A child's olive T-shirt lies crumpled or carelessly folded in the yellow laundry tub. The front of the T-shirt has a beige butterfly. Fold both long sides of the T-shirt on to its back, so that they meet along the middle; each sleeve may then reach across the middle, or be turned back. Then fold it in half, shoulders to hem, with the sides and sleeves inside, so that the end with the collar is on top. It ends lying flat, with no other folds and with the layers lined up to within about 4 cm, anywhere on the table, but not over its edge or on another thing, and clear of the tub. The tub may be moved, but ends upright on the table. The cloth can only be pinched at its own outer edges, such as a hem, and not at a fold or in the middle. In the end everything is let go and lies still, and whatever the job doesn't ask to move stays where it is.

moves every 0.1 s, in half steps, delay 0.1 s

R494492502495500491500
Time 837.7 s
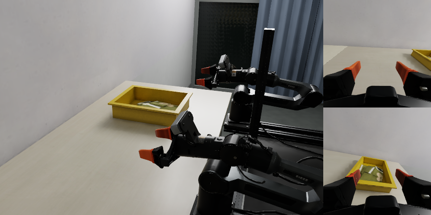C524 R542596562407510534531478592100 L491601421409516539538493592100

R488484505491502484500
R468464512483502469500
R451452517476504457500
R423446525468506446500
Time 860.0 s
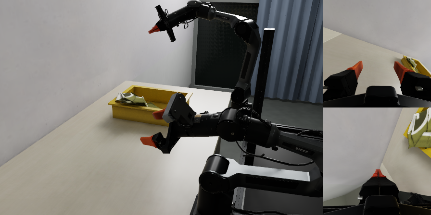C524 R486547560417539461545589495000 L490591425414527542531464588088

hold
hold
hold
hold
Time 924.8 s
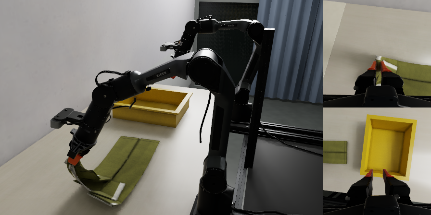C524 R511596559466594505518501598029 L438610422452588501514507599012

L535402591488504505490
L539414599491504505490
L540422603493504504490
L540438609496506501490
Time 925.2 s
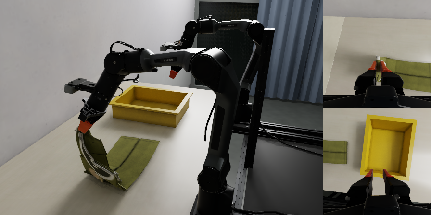C524 R511596559466594505518501598029 L443595441449586500519511597012

L540454614497506500490
L538478619499506499490
L536492620500508497490
L532508621502508496490
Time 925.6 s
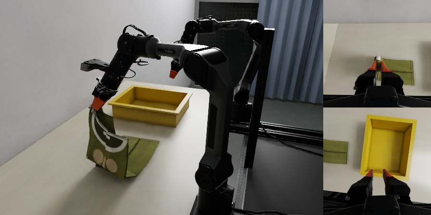C524 R511596559466594505518501598029 L448590463449586504525510596012

L532520621503510495490
L531538617502508496490
L530550615500506497490
L527568607496502498490
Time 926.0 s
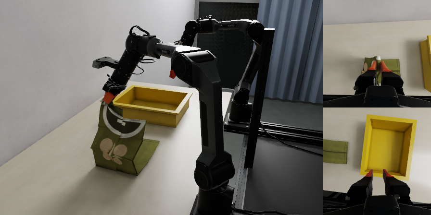C524 R511596559466594505518501598029 L453596484452587509532507595012

L522580598494502502490
L517592583490500504490
L514600576490500506490
L509596561490502506506
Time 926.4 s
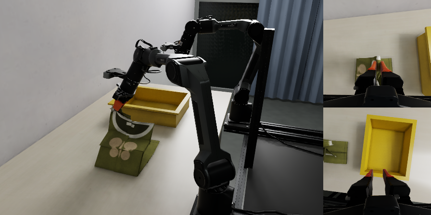C524 R511596559466594505518501598029 L457610498453588506533511594011

L507588550490502506500
L506566543494502505514
L506546543497502505506
L507514544504504504509
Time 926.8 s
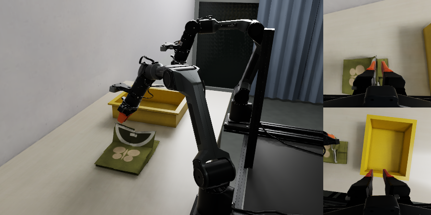C524 R511596559466594505518501598029 L459628507452588502534517592020

L510490547507504505506
L510458545510506505506
L512436540510506502500
L511422525508506501500
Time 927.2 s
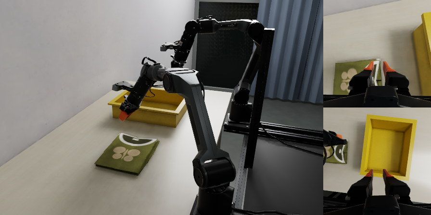C524 R511596559466594505518501598029 L460623516450586510537511592027

L512418511508506501500
L510434502507506499500
L509440498507506499500
L507458496
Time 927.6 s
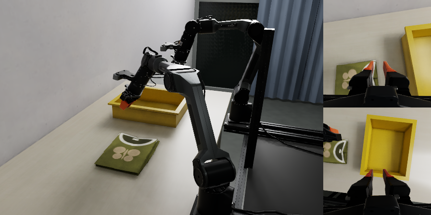C524 R511596559466594505518501598029 L461614519451586516541507591027

L506472495
L503480492
L502482493
L503484492
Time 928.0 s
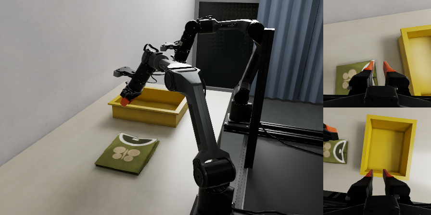C524 R511596559466594505518501598029 L462613519451585517542506591027

L502484490
L502488493
L500492494
L500496497
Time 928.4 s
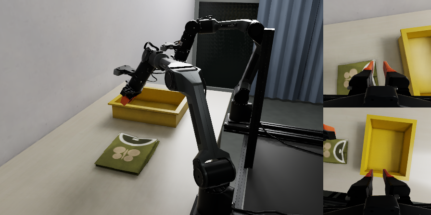C524 R511596559466594505518501598029 L462611519451586517542506591027

hold
hold
hold
hold
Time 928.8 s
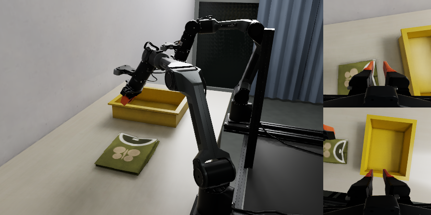C524 R511596559466594505518501598029 L462611518451586516542506591027

hold
hold
hold
hold
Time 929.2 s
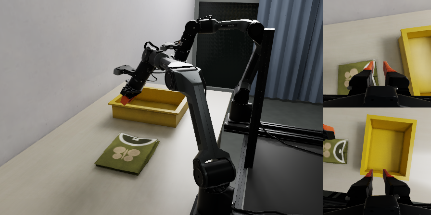C524 R511596559466594505518501598029 L462611518451586517542506591027

hold
hold
hold
hold
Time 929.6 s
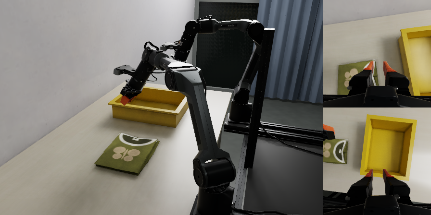C524 R511596559466594505518501598029 L462611518451586517542506591027

hold
hold
hold
hold
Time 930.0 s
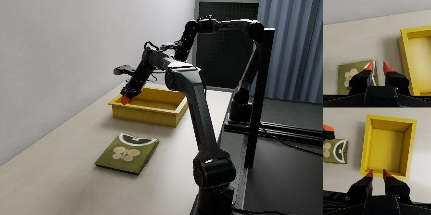C524 R511596559466594505518501598029 L462611518451586517542506591027

done
